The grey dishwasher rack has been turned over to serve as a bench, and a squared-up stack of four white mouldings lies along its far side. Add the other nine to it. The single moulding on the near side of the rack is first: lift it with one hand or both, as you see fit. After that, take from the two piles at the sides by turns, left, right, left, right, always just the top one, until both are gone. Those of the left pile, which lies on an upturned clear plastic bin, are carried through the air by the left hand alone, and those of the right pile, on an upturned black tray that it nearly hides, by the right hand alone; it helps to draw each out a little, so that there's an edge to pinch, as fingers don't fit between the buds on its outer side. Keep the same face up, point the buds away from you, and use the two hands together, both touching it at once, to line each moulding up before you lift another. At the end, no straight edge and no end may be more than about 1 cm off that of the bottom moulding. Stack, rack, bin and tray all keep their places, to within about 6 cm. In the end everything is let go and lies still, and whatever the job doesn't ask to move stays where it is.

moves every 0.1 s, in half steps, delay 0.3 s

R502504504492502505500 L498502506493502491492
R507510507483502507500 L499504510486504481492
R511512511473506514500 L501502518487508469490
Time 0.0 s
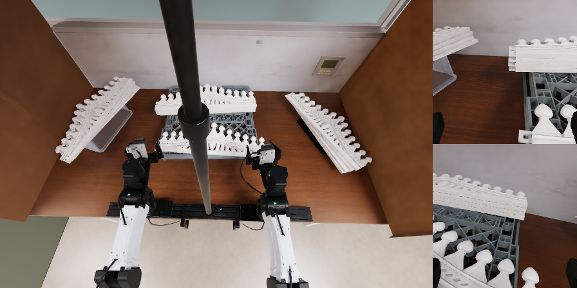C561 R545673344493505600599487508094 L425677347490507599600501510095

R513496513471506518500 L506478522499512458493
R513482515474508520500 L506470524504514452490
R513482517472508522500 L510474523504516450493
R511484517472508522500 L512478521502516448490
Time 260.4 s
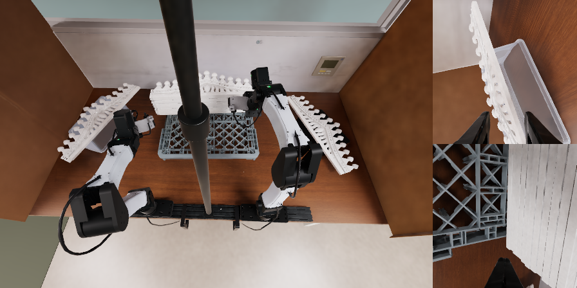C561 R535667382485582555498444583000 L404672371462548579519588456027

L431550439505478508505
L435552441504480506505
L439556443504482504500
L441566447502484502506
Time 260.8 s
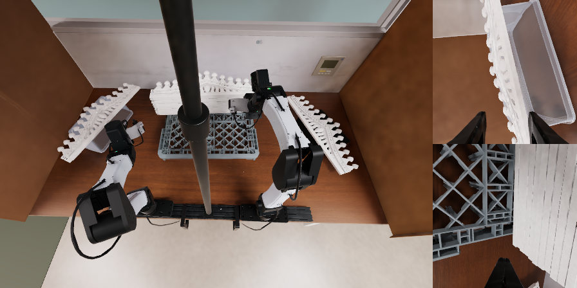C561 R535668380486583555499445583000 L390675363447537576519593468033

L444570448502484500506
L448570450500484498500
L450570450502486498500
L454566452502486498500
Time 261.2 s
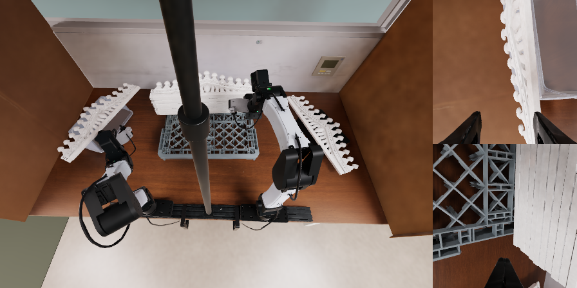C561 R535668380486583554499445583000 L376676356433525570516597481041

L464566457500490496500
L477560464498494494500
L484554475497498492500
L491552485495500490500
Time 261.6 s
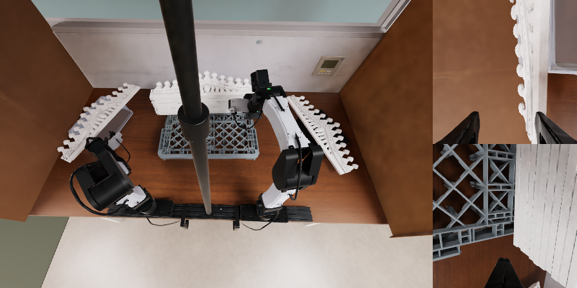C561 R535668380486583554499445584000 L364680349423515562512599491042

L495548490495502490500
L498536494498502494500
L496526496
L496524498500504494500
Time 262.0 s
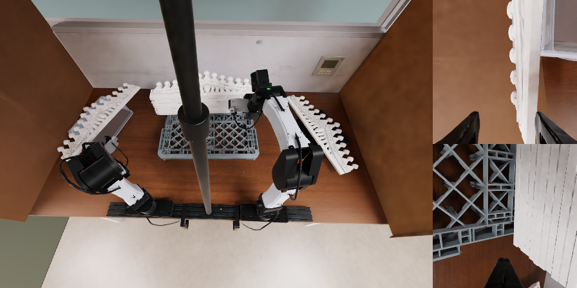C561 R535668380486583554499445584000 L358685346420515558513599492042

L496520502500504496500
L497518506500506496500
L498520504500506496500
L502516502500504496500
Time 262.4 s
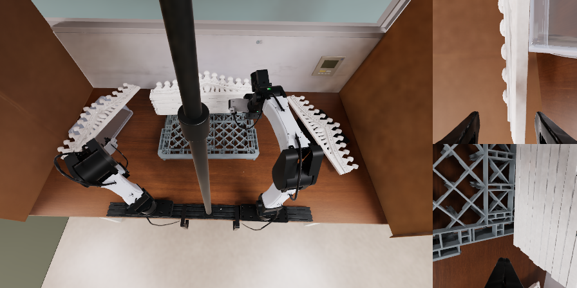C561 R535668380486583554499445584000 L356688346419516557513599492042

L506514500498504494500
L508512499498504494500
L508510499498504496500
L508508499
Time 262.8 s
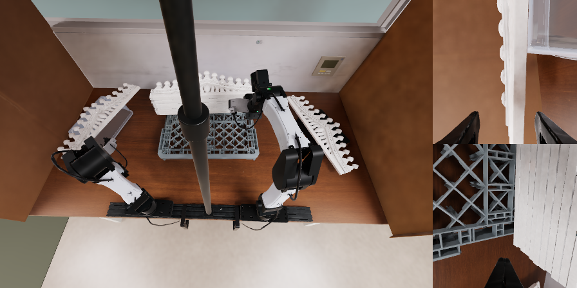C561 R535668380486583554499445584000 L355689346420515557513599493042

L510508499
L508508497
L508508497
L508508495
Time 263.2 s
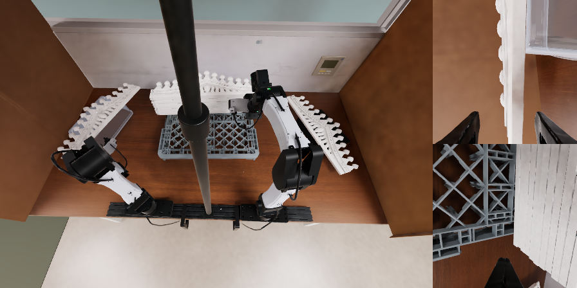C561 R535668380486583554499445584000 L355690347420516558514599492042

L506506496
L505506494
L504502496
hold
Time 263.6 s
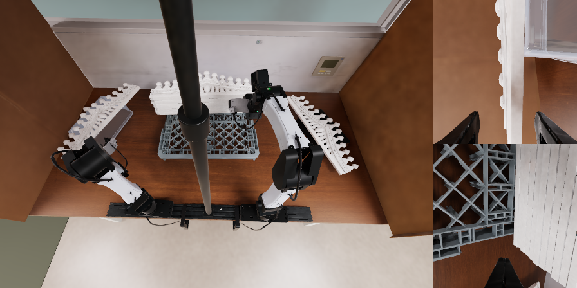C561 R535668380486583554499445584000 L355690347421516559514599492042

hold
hold
hold
hold
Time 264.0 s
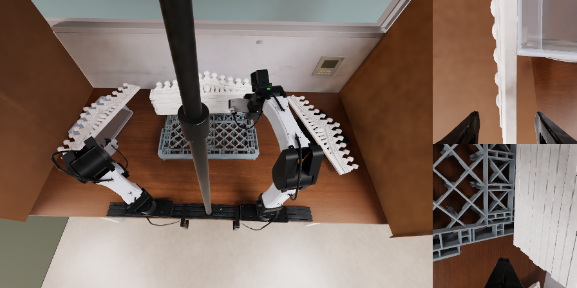C561 R535668380486583554499445584000 L356691346421517559515598491042

hold
L486506505502500502500
L471512512502500504500
L455520520502500506500
L446520528503502508500
L444510533503502508500
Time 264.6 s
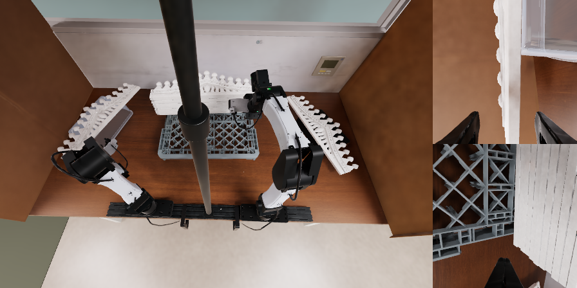C561 R535668380486583554499445584000 L355691346421516559514599492042

L448508530502502506500
L460502525502502506500
L468506521
L479506516
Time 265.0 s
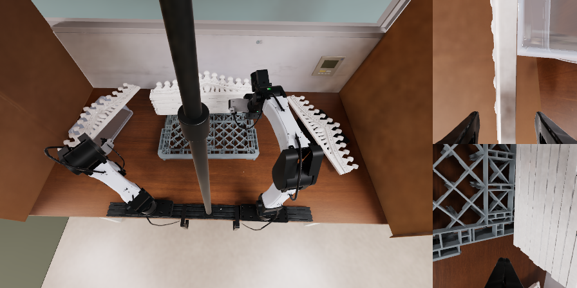C561 R535668380486583554499445584000 L348693349420513558511599494042

L485504511
L491506509500502502467
L491506507500502502467
L491506507500502502484
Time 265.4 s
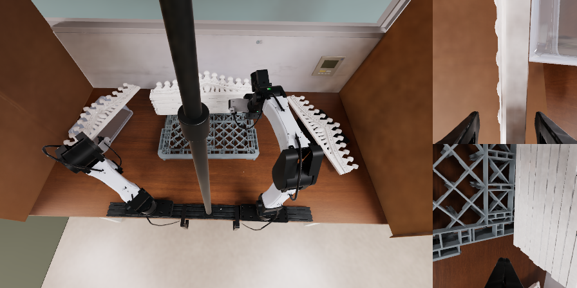C561 R535668380486583554499445584000 L344693351420511559510599495042

L491506509500502502495
L493506507500500500495
L496504504500500500495
L498484500506500503490
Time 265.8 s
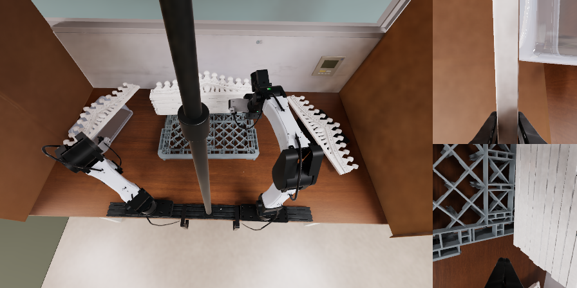C561 R535668380486583554499445584000 L343693352420510559509599494014

L498464500513500507490
L500436500521500510490
L502412500525500514490
L506376502527500510490
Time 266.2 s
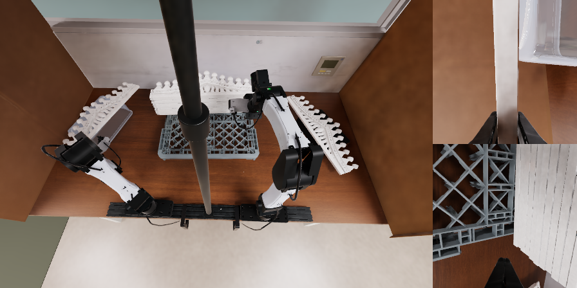C561 R535668380486583554499445584000 L343692352420508560507600496013

L512344503529502508490
L516316505533502509490
L512350503535500511490
L508352505533502509490
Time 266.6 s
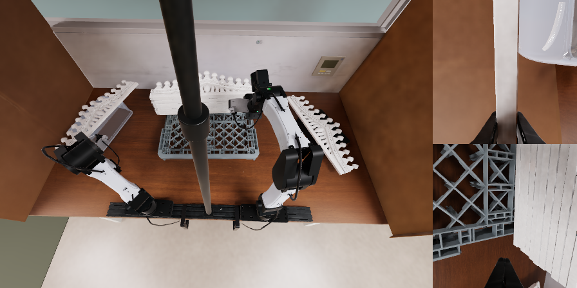C561 R535668380486583554499445584000 L343687352420507560507600497013

L511354509530502504490
L517326509533504505490
L515336509535502513490
L523352510535504513490
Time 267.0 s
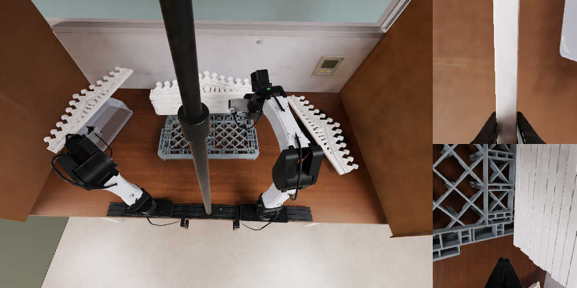C561 R535668380486583554499445584000 L344672352421505561508600502013

L533382513529508506490
L548406518522512504490
L556406520525514508490
L573414528527520508490
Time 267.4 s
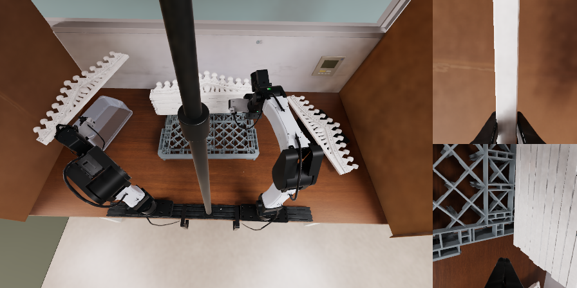C561 R535668380486583554499445584000 L346656354422500562506599508013

L585430531522524504490
L574446524520520502490
L576460522518522501490
L582472523516522499490
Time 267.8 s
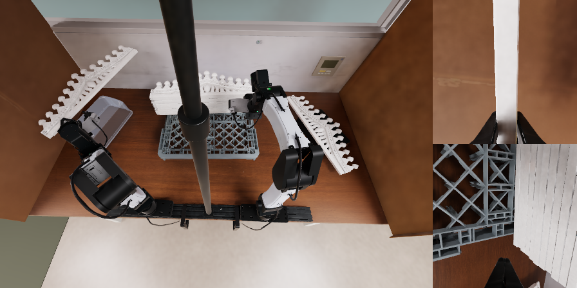C561 R535668380486583554499445584000 L353650358427498568506599510013

L588476525514524497490
L592472527514526497490
L592470523514526497490
L588470523516524497490
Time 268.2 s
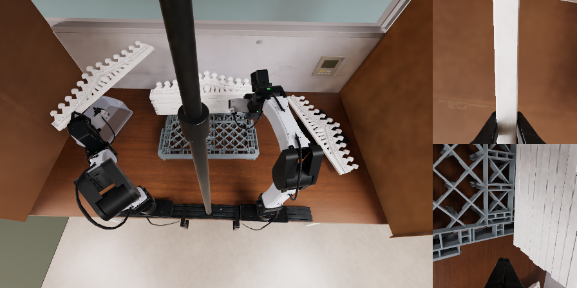C561 R535668380486583554499445584000 L364648363436496577506599511013

L590472523516524497490
L590476523514524495490
L586474519514522495490
L584474517512522495490
